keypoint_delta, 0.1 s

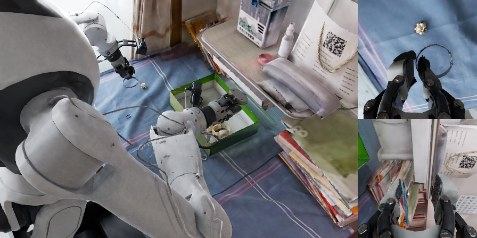R 191 705 663, 84 7 53, 7 -100 1, 51. L -186 857 938, 36 93 8, 24 0 -97, 3. Camera 920, 1 77 64, 100 -1 0

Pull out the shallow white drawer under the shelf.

R502505501507480497496488496 L501498500501500506503500497
